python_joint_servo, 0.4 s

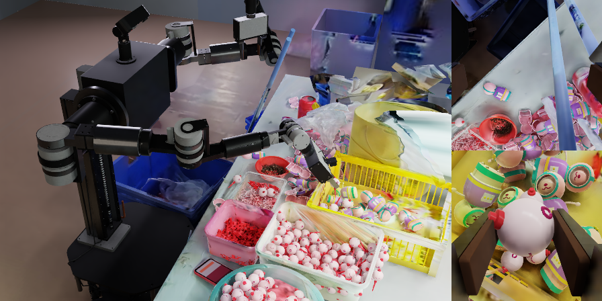R joints -2 106 16 -22 66 57 14, 778 -2 165, 54 27 -79, 42 -91 -2, 31. L joints -5 63 -68 -110 -138 150 108, 306 495 360, 2 1 -100, 66 75 2, 74. Camera 921 -1469 1271, -29 77 -56, 94 35 0
right.servo_j([-0.041, 1.849, 0.282, -0.378, 1.153, 1.003, 0.246])
right.gripper.move(0.031)
left.servo_j([-0.092, 1.108, -1.180, -1.917, -2.404, 2.615, 1.879])
left.gripper.move(0.074)

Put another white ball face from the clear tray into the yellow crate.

right.servo_j([-0.130, 1.865, 0.285, -0.303, 1.051, 0.809, 0.504])
right.gripper.move(0.019)
